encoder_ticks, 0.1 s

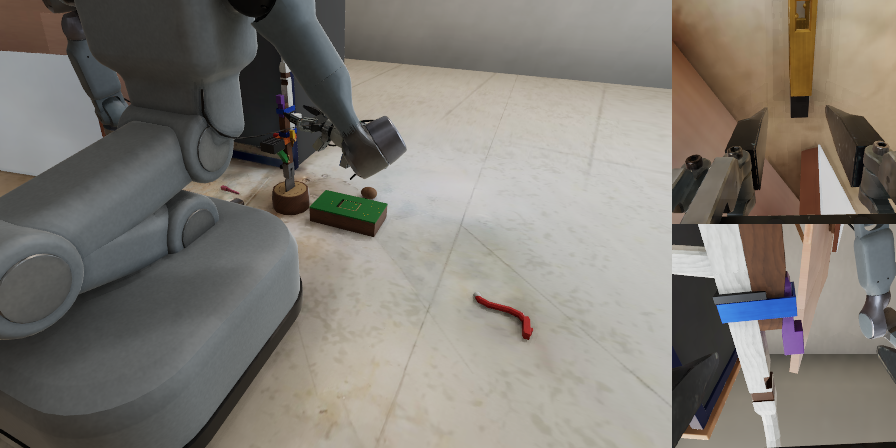R joints -56 56 0 75 -129 -25 72, 391 -35 368, 14 96 24, -99 13 5, 101. L joints -13 -28 128 -71 -8 5 10, 249 634 45, 6 24 -97, -97 26 0, 38. Camera -670 -640 755, 76 33 -56, 40 -92 0
1416,2682,2043,2905,584,1762,2864,101,1900,1735,3510,1242,1953,2102,2163,38

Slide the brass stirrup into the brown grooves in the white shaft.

1416,2682,2043,2905,584,1762,2864,101,1965,1707,3486,1296,1929,2086,2137,37
